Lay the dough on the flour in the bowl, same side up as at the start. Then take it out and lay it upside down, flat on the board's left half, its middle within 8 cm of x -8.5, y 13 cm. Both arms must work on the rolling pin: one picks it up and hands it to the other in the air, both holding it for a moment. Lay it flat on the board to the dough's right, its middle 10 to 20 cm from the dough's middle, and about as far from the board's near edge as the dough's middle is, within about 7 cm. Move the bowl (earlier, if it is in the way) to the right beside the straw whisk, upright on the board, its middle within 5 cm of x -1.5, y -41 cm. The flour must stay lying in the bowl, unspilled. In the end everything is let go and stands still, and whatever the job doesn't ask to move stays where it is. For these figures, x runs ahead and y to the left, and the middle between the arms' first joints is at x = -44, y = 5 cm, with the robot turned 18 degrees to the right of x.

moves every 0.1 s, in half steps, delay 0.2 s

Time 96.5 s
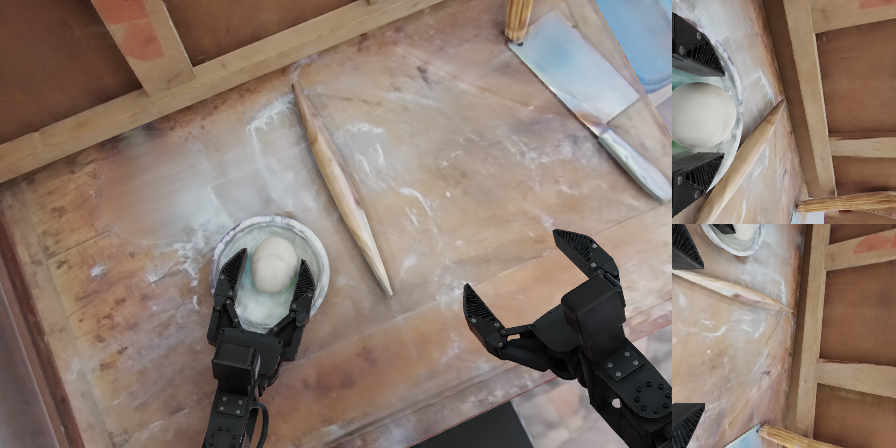C577 R548724292459556572586496551108e612655176 L483760297519527594598500480072e458688176

hold
R500500500500500500460 L500500500500500500460
R500500500500500500460 L500500500500500500460
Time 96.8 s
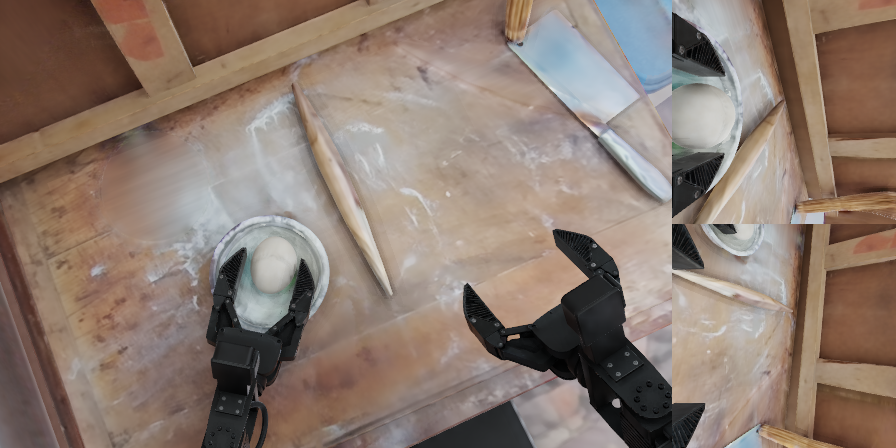C577 R548724292459556572586496551108e612655176 L483760297519527594598500480072e458688176

R500500500500500500460e535494525 L500500500500500500468
R500498500500500500460e546492532 L500500500500500500479
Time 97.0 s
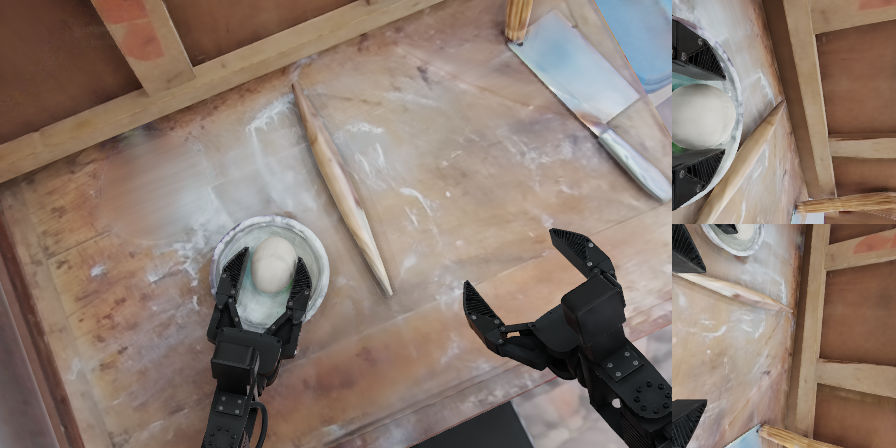C577 R548724292459556572586496551096e613655176 L483760297519527594598500480059e458688176

R499500498500498498461 L500500500500500500480
R499500498500500500471 L500498500500500500480e485498505
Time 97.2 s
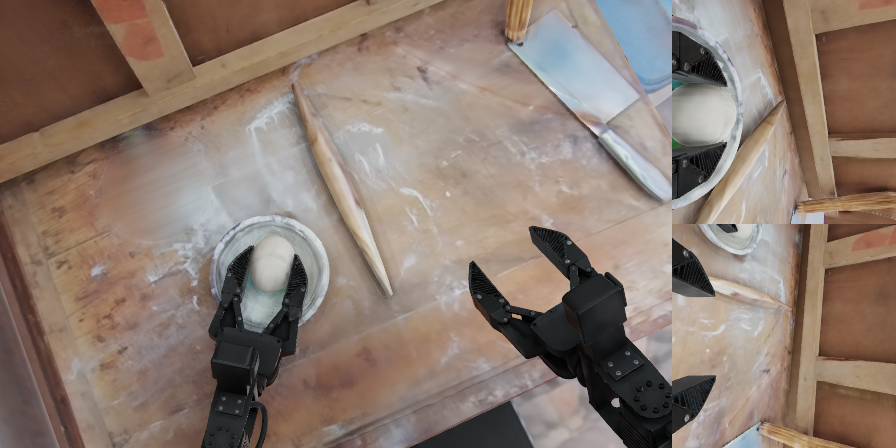C577 R548724292460556572586496551067e615655178 L483760297519527594598500480053e458688176

R484512496490504506484e520510529 L497472487e465490473
R470524497481508510495e513526538 L496446474501502502490
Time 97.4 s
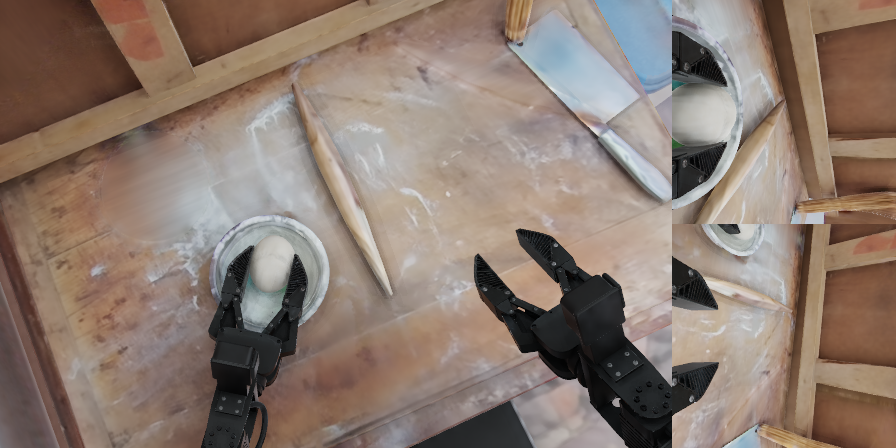C577 R548724292459556572586496551043e617654179 L482760297519527595598499481053e457688175

R471514501486504507500 L501452478
R464512504483506510500 L498468465502496507490
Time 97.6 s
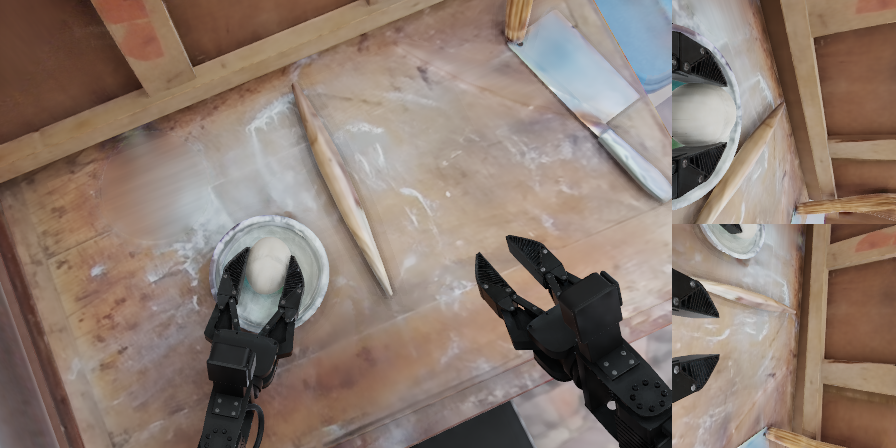C577 R546727291460559570587501549034e617655181 L481757296519527594598500480053e454687173

R457526498474510512500 L490474448505492515490
R448526502474512514500e478552542 L489486436506492520490
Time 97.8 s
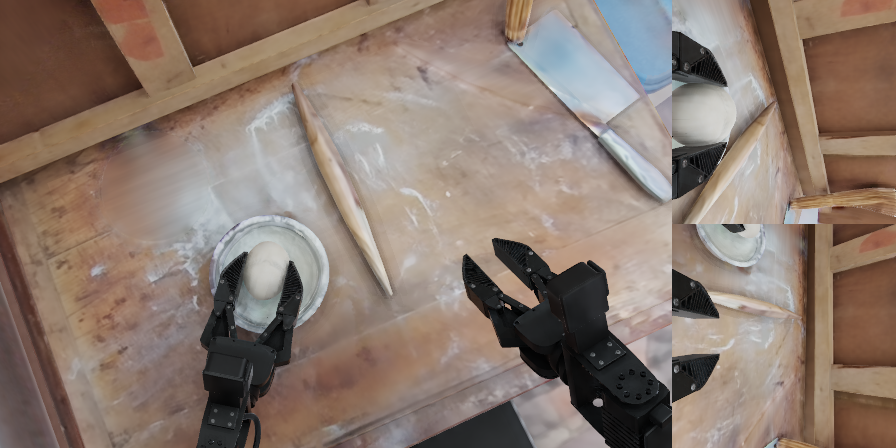C577 R543729291459562567588506548034e616659183 L481752293518526595598502481053e451685168

R446524503474512514500e480550549 L490498438505492522490
R451530500472510514500 L490502438505490522490
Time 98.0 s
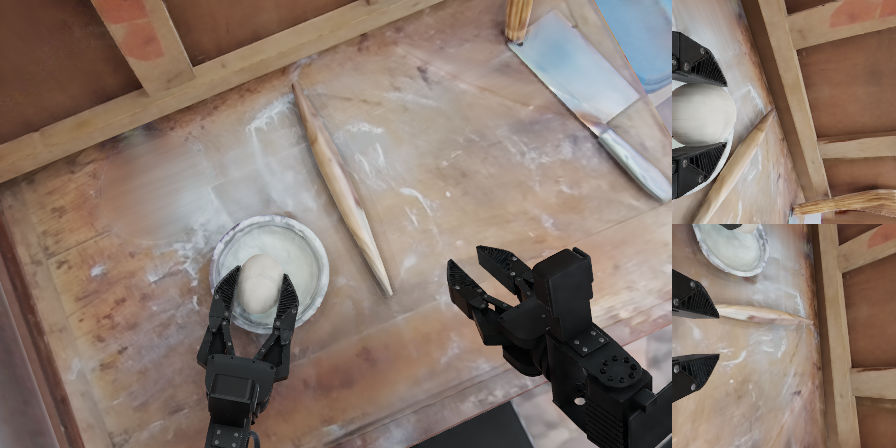C577 R538732290458567562589516543034e612664185 L479750288513526596598509484053e449684163

R450530502472512514500 L492502438505490522490
R453532505472512512500e465544545 L493504437505492522490
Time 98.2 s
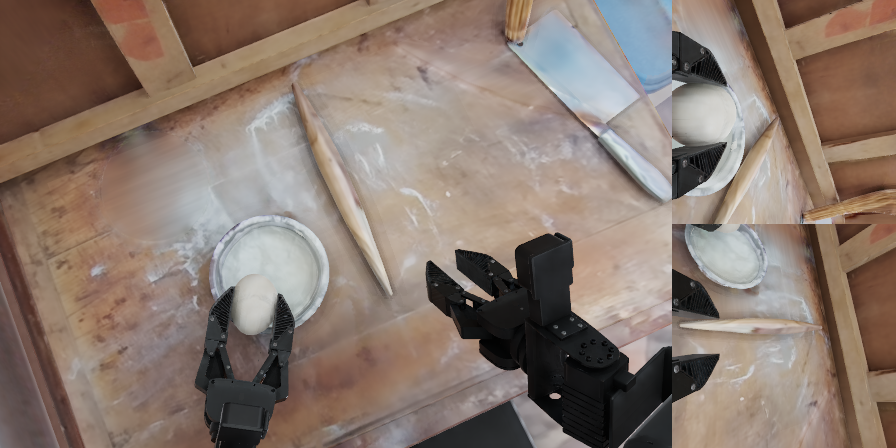C577 R533735289457570556589525537034e609669188 L477750282508525597597519487053e449683159

R452530503472512514500e473540551 L493504437505492522490
R456534502472510512500 L491504436505490522490
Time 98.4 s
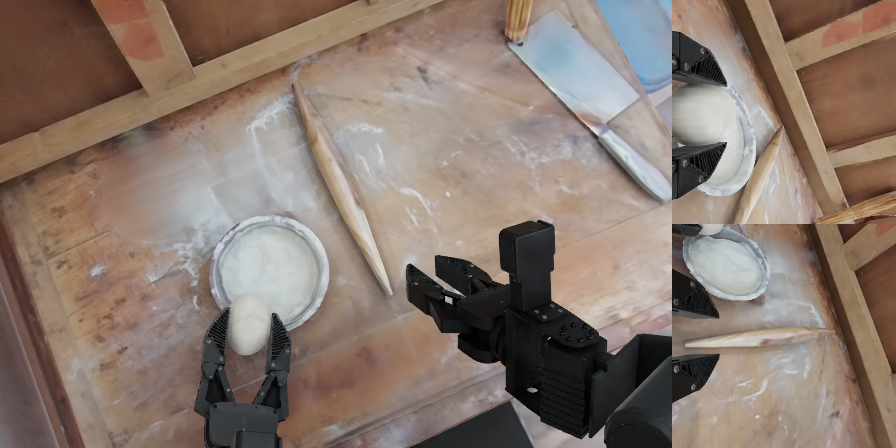C577 R527738288455574550589534530034e603673191 L476750276502523597596527492053e449681155

R455536499471510511500 L493506437505490522490
R458532502472510512500e471528544 L497506460500504553490
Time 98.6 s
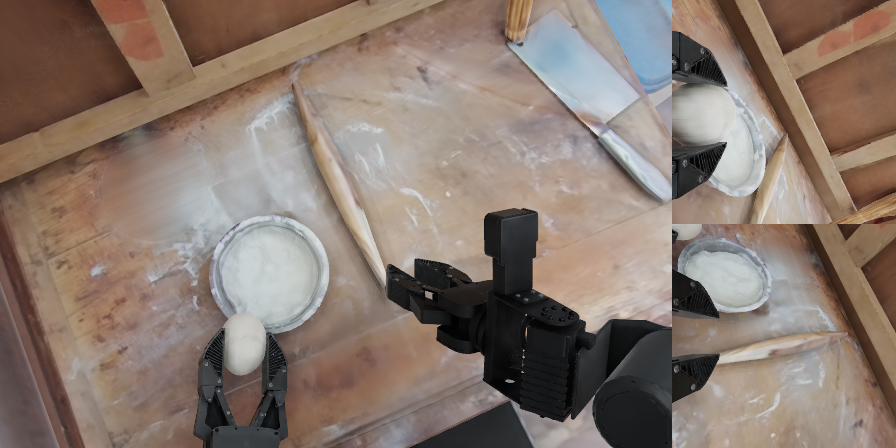C577 R522742288452576544588542523034e599677195 L474750270497521598593536496053e450680152

R462530503475510510500e488522549 L504504484492516584490
R485524503485506503500 L502490500497510555490
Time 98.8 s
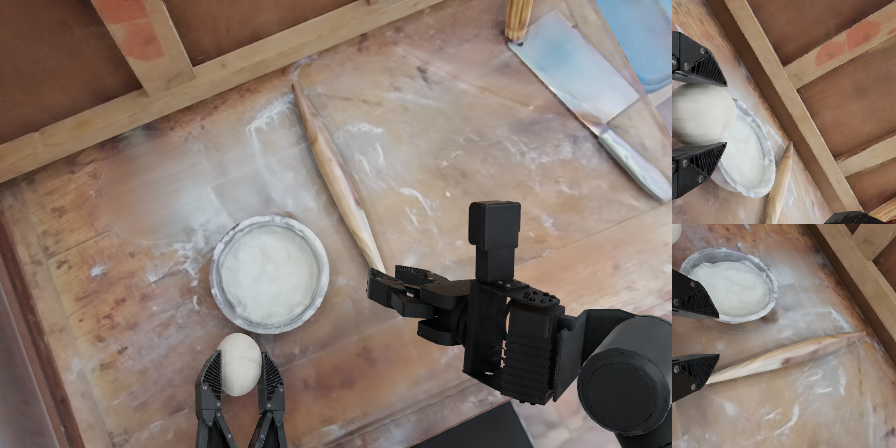C577 R516745287449578538586549514034e594681198 L473751264493519598588548497053e450679150

R485520501487504503500 L508490500497510555490
R482520496485506505500e510508535 L507498498494516577490
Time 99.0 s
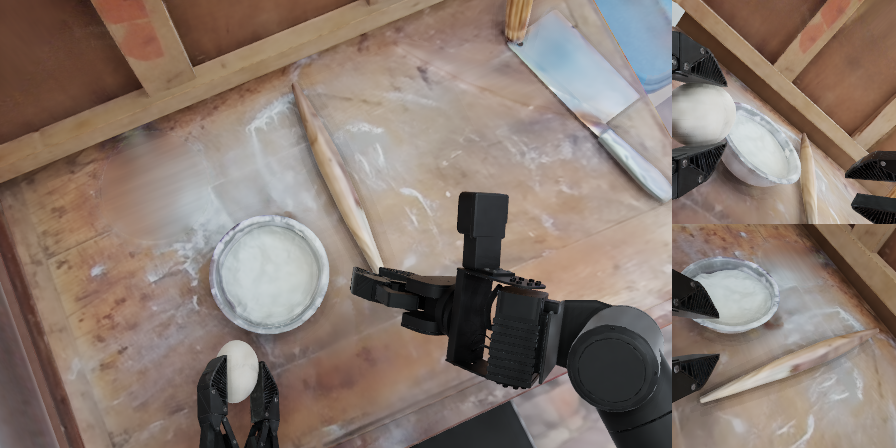C577 R512747287447578533584553508034e592683202 L473752264492520598570571492053e449678148

R490516500487504501500e526504537 L508494500498512553490
R497518497490500498500 L508496500497512555490
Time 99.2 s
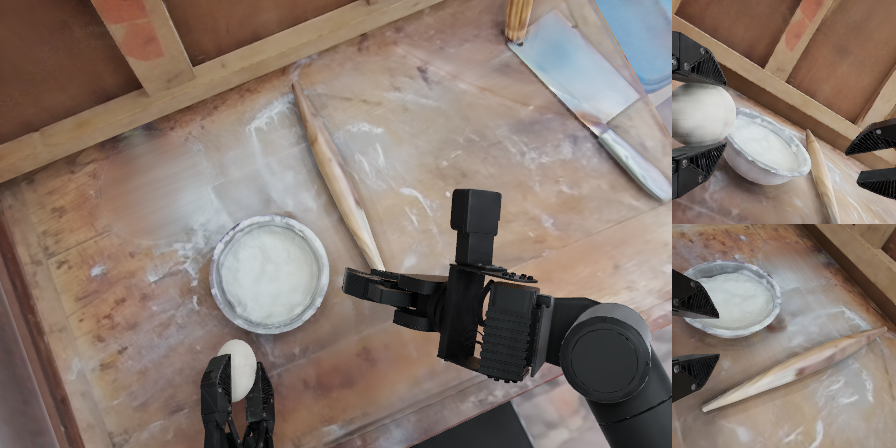C577 R509749287446578531583556503034e591683203 L472752264492520598551585487053e449678148

R494518499490502500500 L506498499495516573490
R497514497492502500500e524500530 L510496500497512557490
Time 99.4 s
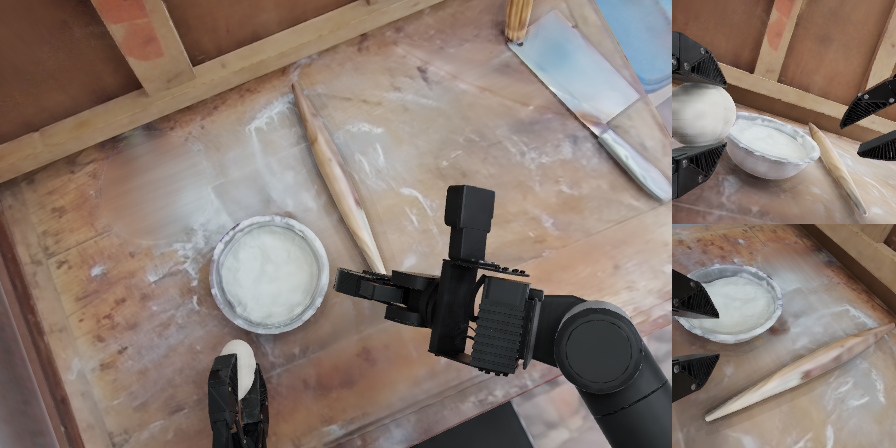C577 R507750287445578528582558500034e592684206 L472751264492519598531594484053e449678148

R500512498492502500500e535498535 L513498499497512555490
R505516497492500498500 L511500498494514568490
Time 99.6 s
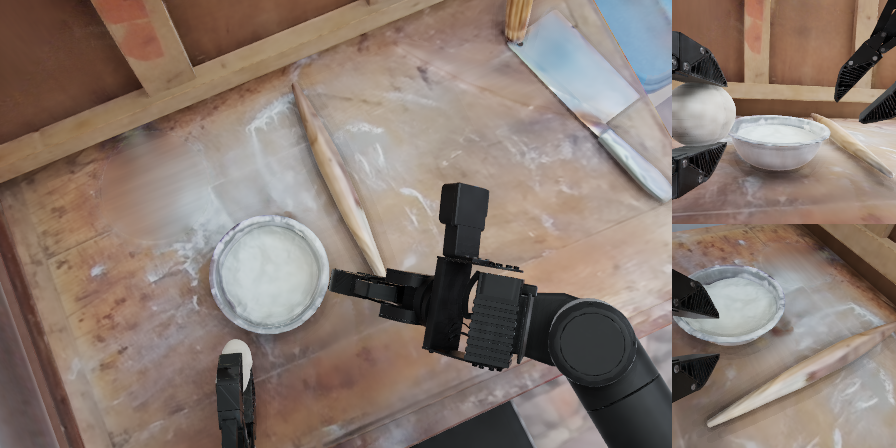C577 R505751287444578527580559497034e591684208 L472751264492519598505598481053e449679149

R503514497492500498500 L511500498496514561490
R502514499492500498500e526498531 L511500498495516565490
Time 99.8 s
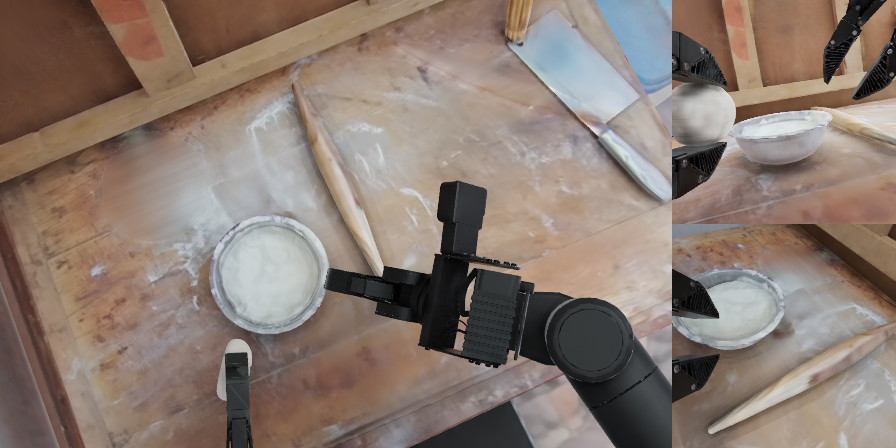C577 R504752287443578525580560494034e594684211 L472751264491519598482596480053e450680150

R500514498492502498500e530496536 L506502499494516577490
R509516498495500497500 L508500500496514559490
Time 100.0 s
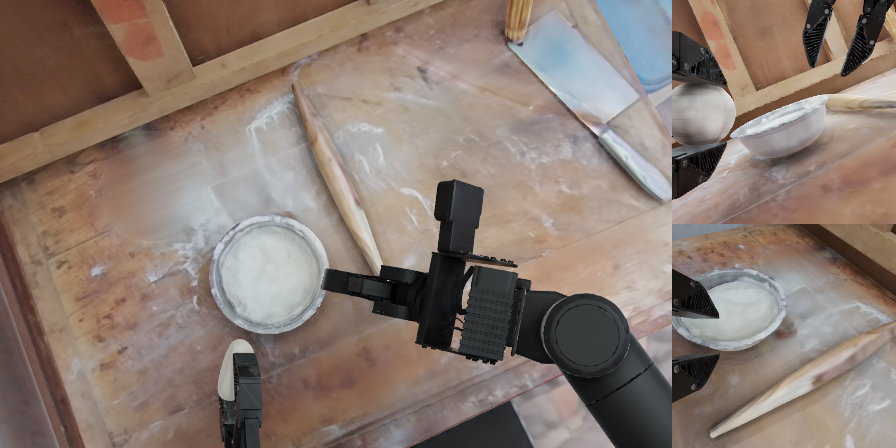C577 R503752287442578524579561492034e594685212 L472751264492519598459589479053e450681152

R510510494 L508502500498508524490
R513508497 L506500499501504506490
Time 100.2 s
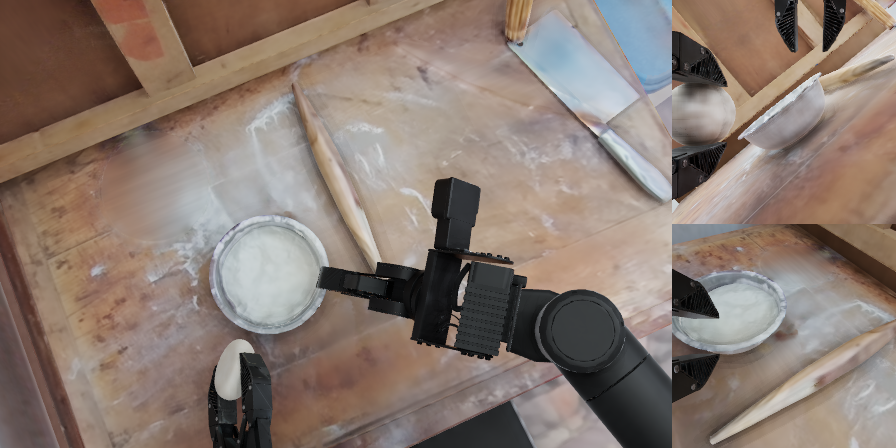C577 R502753287441578523578562490034e596685215 L472751264491519598436574480053e450682155

R515506499 L507500498
R515506499 L506500499
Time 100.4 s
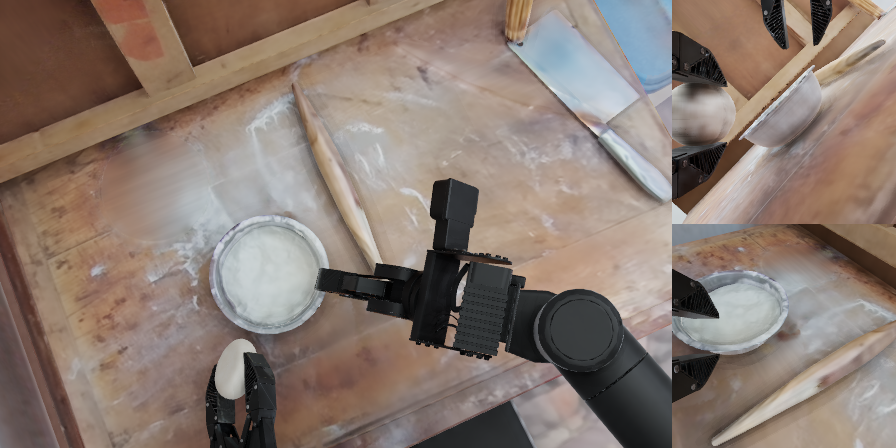C577 R502753286441578522578562490034e596685215 L472751264492519598431570480053e450682156

R515506499 L506500499
R511506498 L506500499
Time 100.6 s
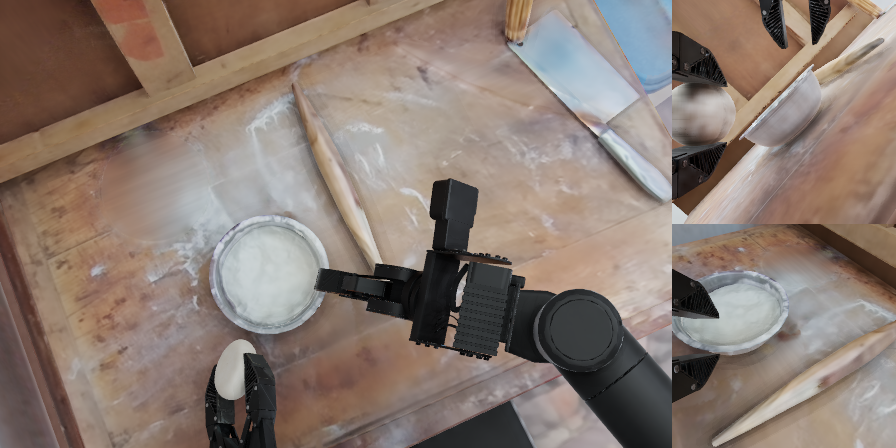C577 R502753286441578522578562490034e596685215 L472751264492519598431569481053e450682156

R506504499 L504500499
R504502499
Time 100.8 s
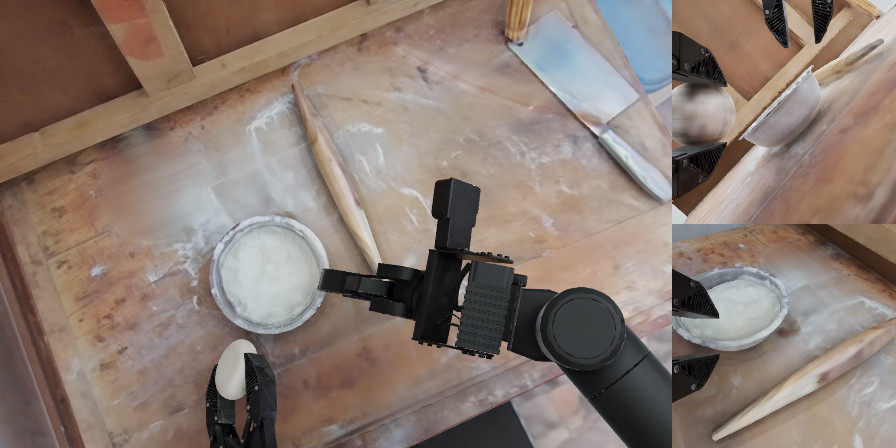C577 R503754286442578522579561490034e597684216 L473751264492519598431569481053e450682156

hold
hold
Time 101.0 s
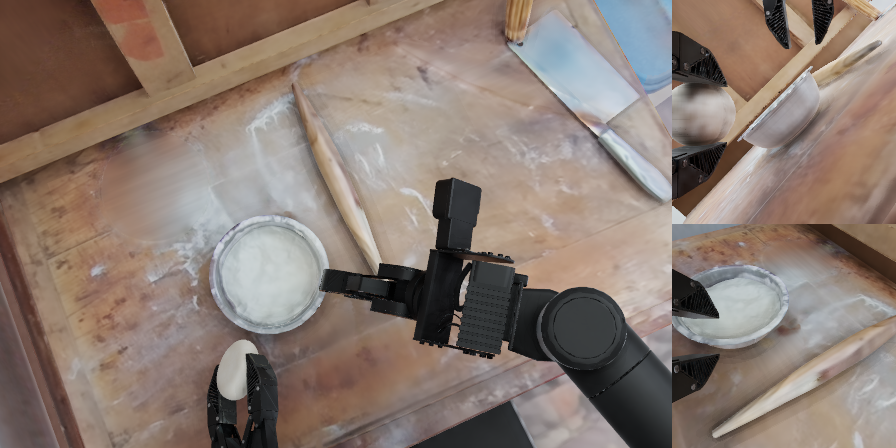C577 R503754286442579521579561490034e597684216 L473751264492519598431570481053e450682156

hold
R491512504
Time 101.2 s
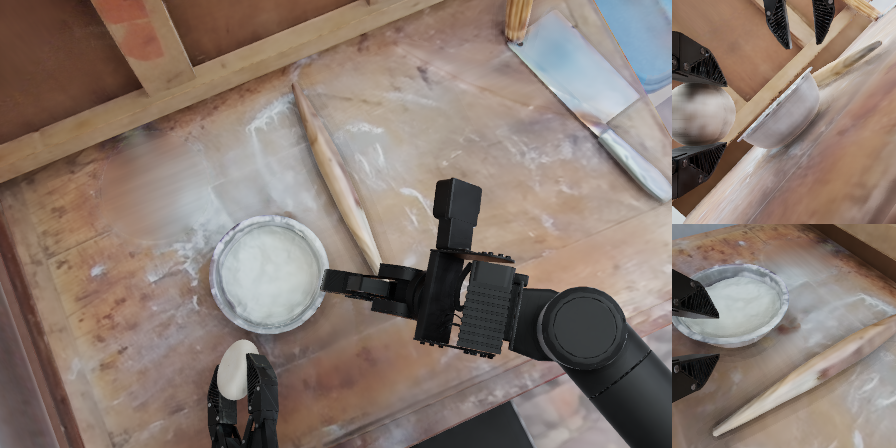C577 R503754286442579521579561490034e597684216 L473751264493519598431570481053e450682156

R482524506
R478524507
R480520506e505502532
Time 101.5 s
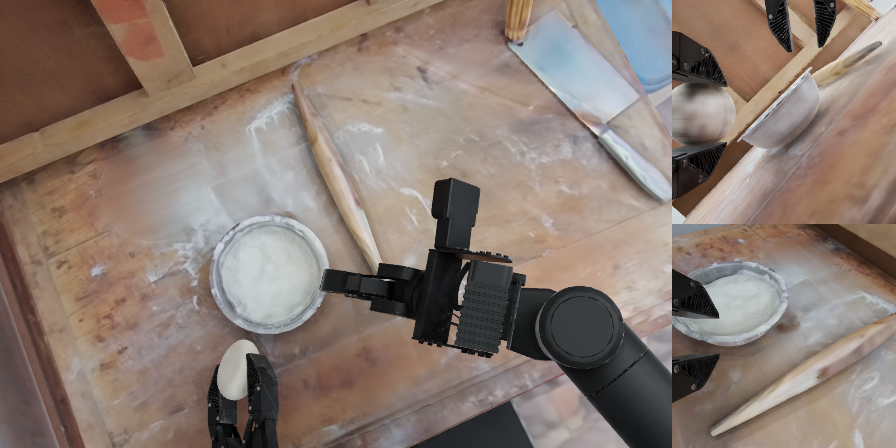C577 R503756287443579521579560490034e596685217 L473751264493519598431570481053e450682156

R486512505e517498533
R493512502
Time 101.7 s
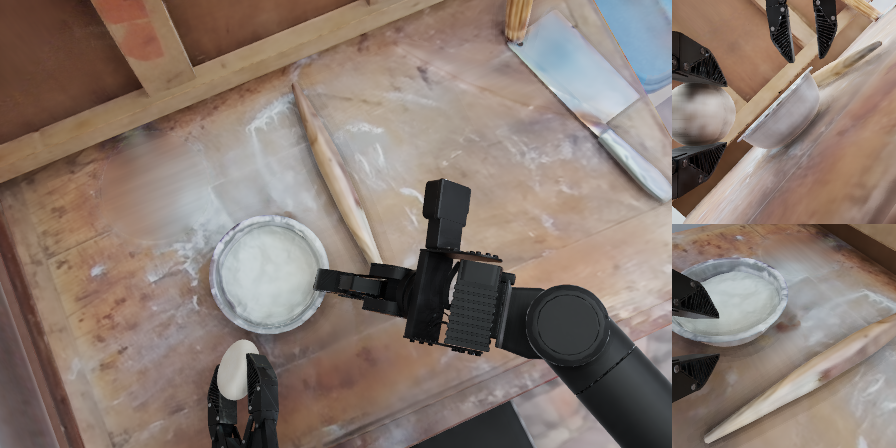C577 R501758287442579521579560490034e595685218 L473751264493519598431570481053e450682156

R489512502
R491510502
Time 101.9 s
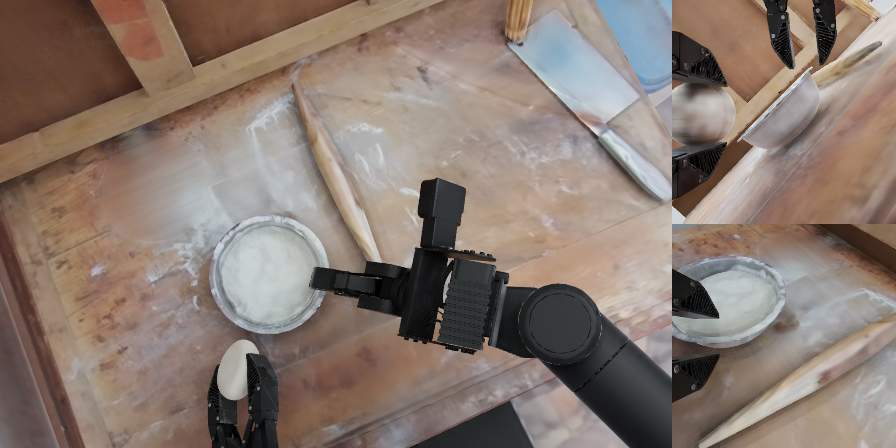C577 R500760288443579521579560490034e597685221 L473751264493519598431570481053e450682156

R489508503e504500519
R489508503e505498524
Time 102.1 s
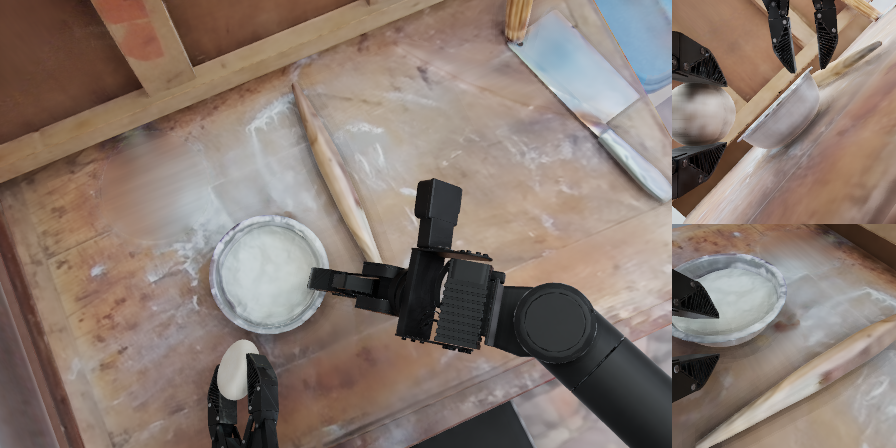C577 R499761288443579521579560490034e596685222 L473751264493519598431570481053e450682156

R493508502
R494506501
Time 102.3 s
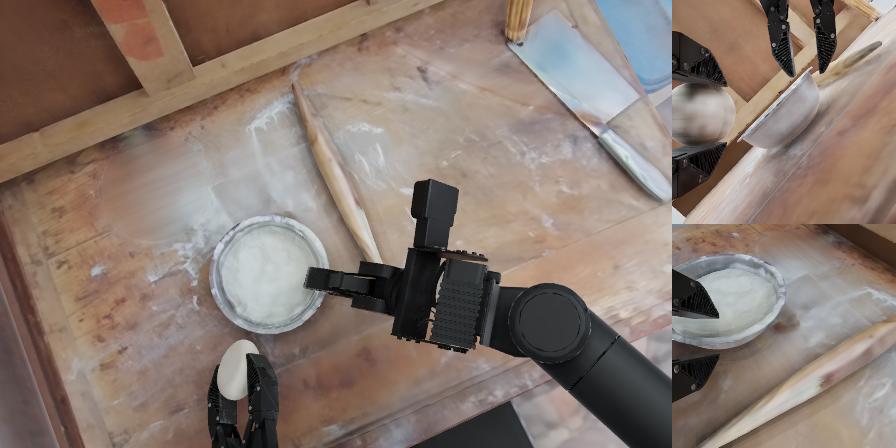C577 R498762288442579522579560490034e596685224 L473751264493519598431570481053e450682156

R493508502
R493504502
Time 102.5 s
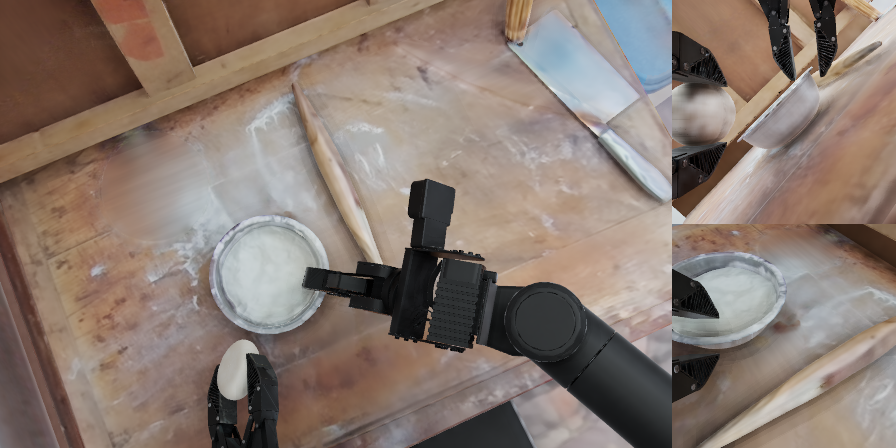C577 R498762288443579521579560490034e597685225 L473751264493519598431570481053e450682156

R496500501e503498511
Re506498510
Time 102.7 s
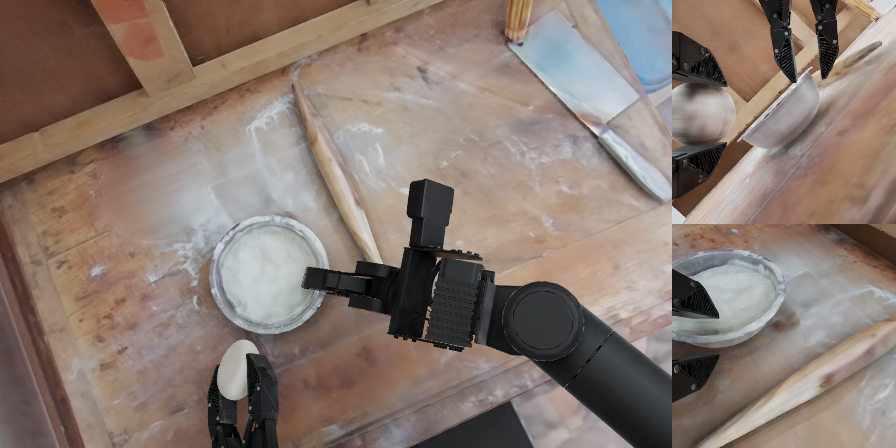C577 R497763289443579521579560490034e596685226 L473751264493519598431570481053e450682156

hold
hold
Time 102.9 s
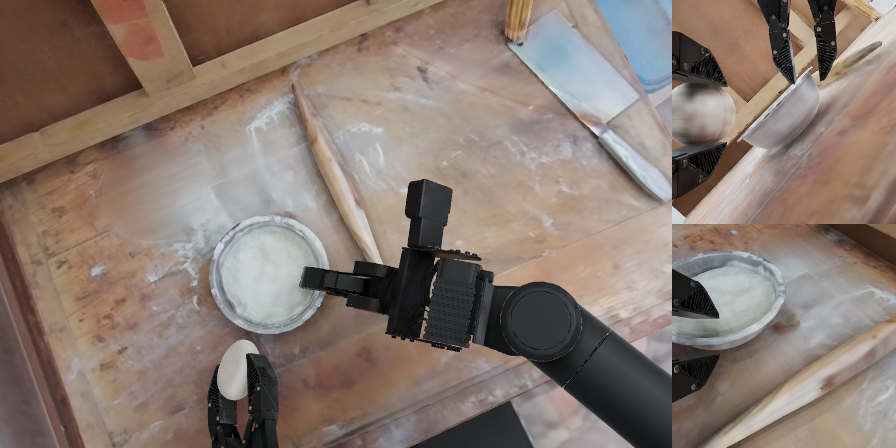C577 R497763289442579521579560490034e597685226 L473751264493519598431570481053e450682156

hold
hold
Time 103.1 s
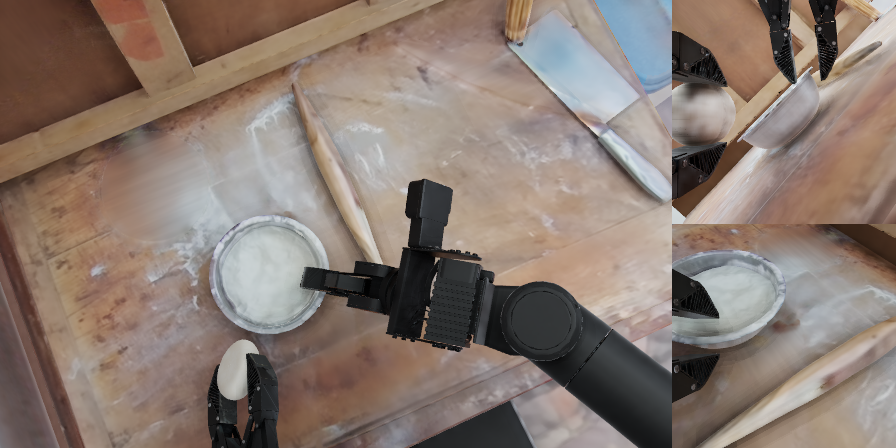C577 R497763289443579521579560490034e597685227 L473751264493519598431570481053e450682156

R498500501500500500467
R498500500500500500467
R500500500500500500477
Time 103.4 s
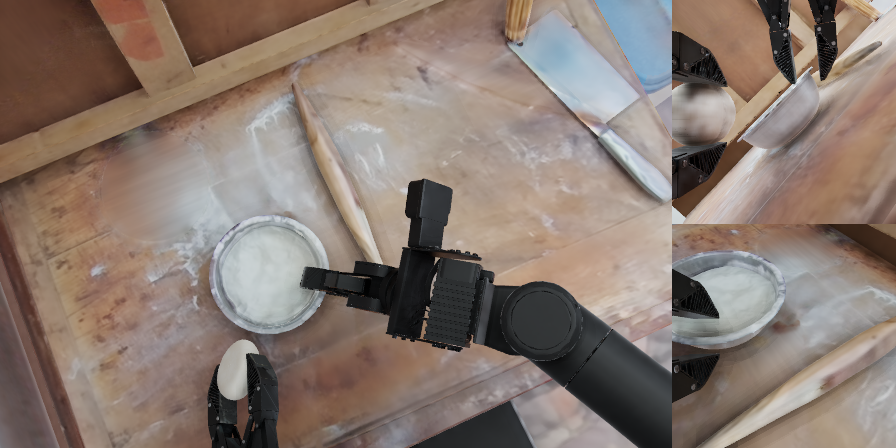C577 R497763289442579521579560490029e597685227 L473751264493519598431570481053e450682156

R500500498500500500491
R500498498500500500491 L500498500
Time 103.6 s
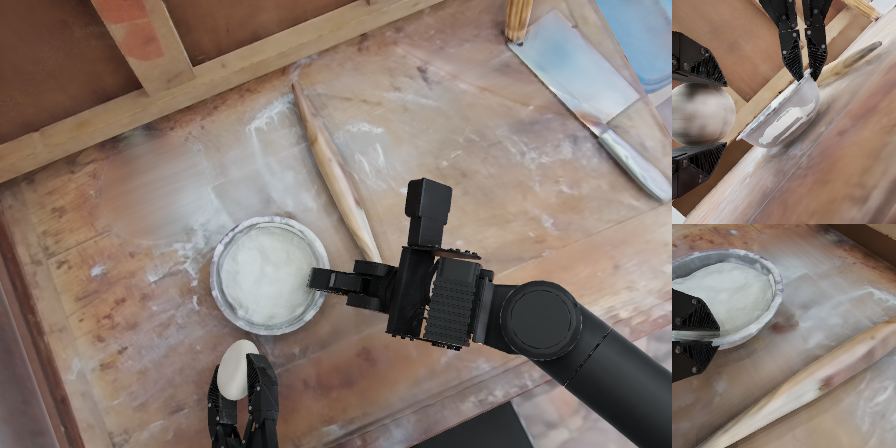C577 R497763289442579522579560490010e597685227 L473751264493519598431570481053e450682156

R500498498500500500491e509496513
R513476513500510500491e518494504
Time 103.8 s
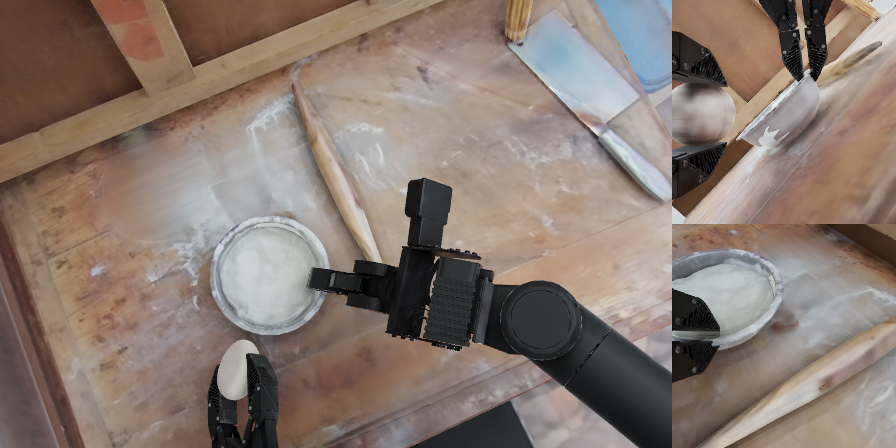C577 R497763289442579522579560490010e597685227 L473751263493519598431570481053e450682156

R526454531500518498491 L502500500
R522454530500516502491
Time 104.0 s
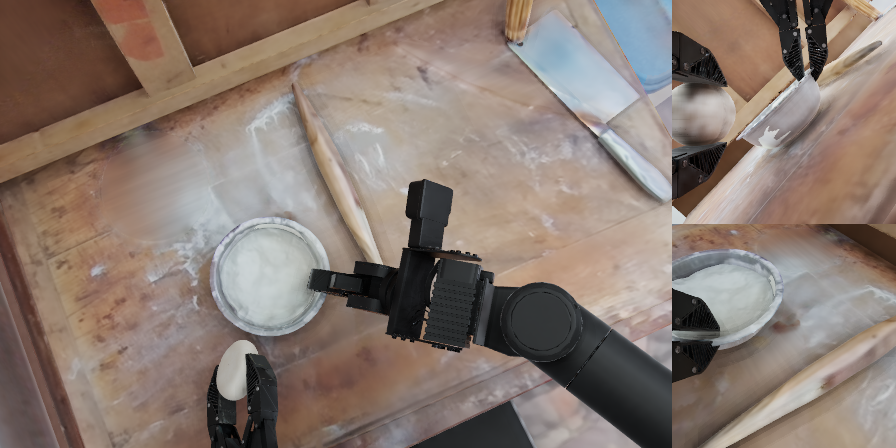C577 R498763289443579522579560489010e598685227 L473751263493519598431570481053e450682156

R523456532501518502491
R534454539500522500491
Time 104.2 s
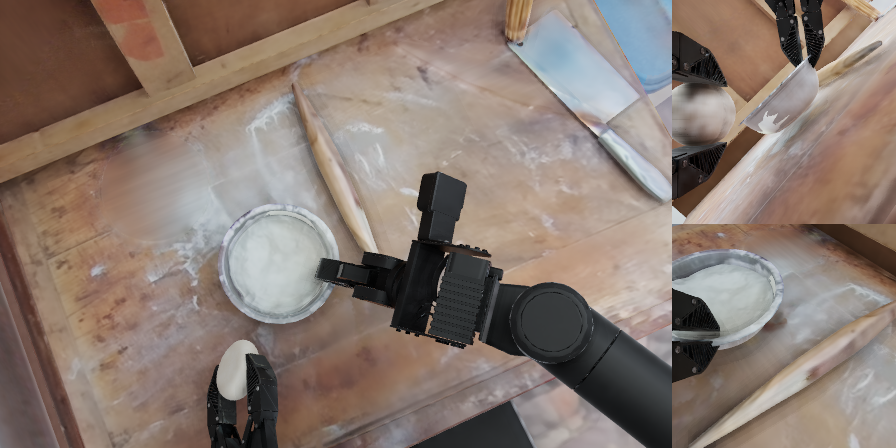C577 R500758292445580525579559484010e600684226 L473751263493519598431570481053e450682156

R528456536500520502491
R528468538501520502491
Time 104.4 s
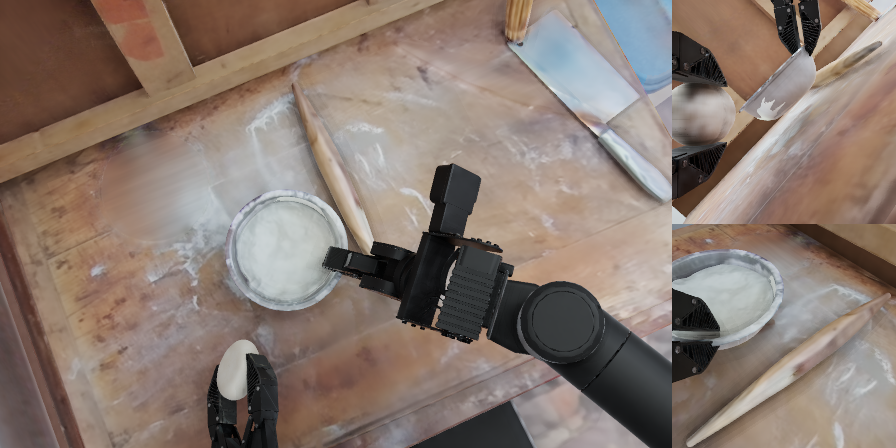C577 R503755295447580529578559479010e601684225 L473751263493519598431570481053e450682156

R535478541501522502491
R540484549500522502491e510496500
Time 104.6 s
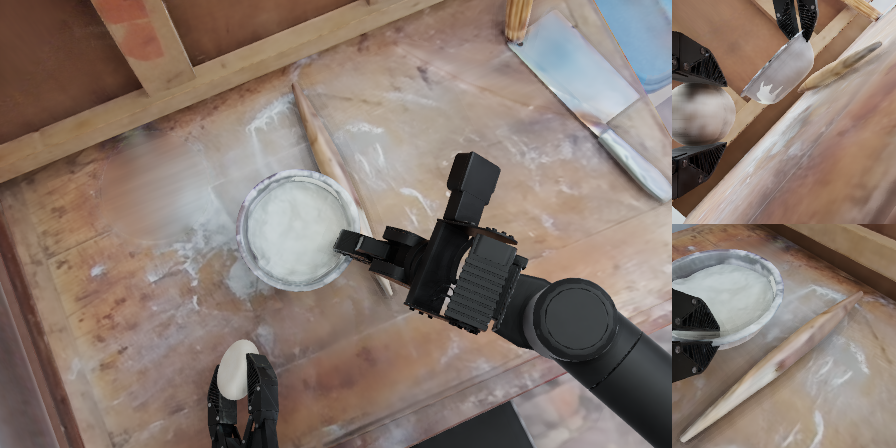C577 R507751299449580532576559474010e601683223 L473751264493519598431570481053e450682156

R542490549500522502491e511496507
R543496552502520500491 L491506496494496509490
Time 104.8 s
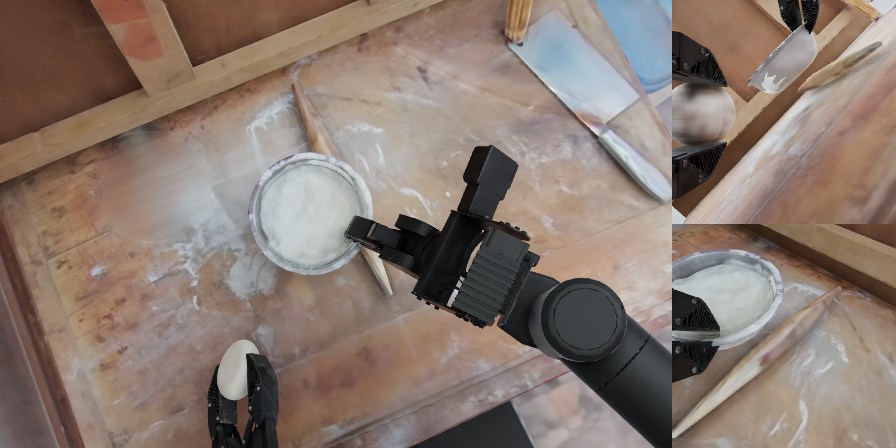C577 R510750303451580536574560468010e602683222 L473751264493519598431570481053e450682156

R545502552502520500491 L482510489487492520490
R543504552500520502491 L475514486485490527490
